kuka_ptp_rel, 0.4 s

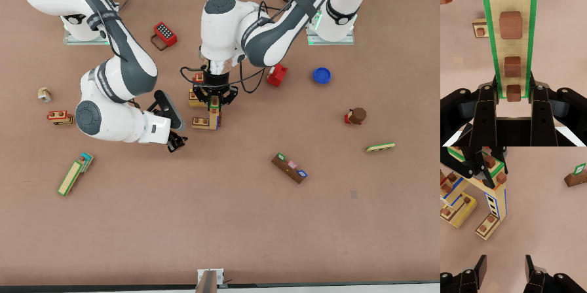R joints 28 31 1 -90 32 117 -107, 550 -92 189, -25 44 -87, 87 49 0, 52. L joints -29 23 -22 -106 27 136 119, 462 18 190, 26 -4 -96, 11 99 -1, 33. Camera 885 16 1050, -32 2 -95, 1 100 2

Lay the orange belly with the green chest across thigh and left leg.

R: GRIP(51.2)
L: PTP_REL {A1 -0.04, A2 -0.42, A3 0.12, A4 -0.70, A5 0.06, A6 -0.22, A7 -1.83}
L: GRIP(0.0)
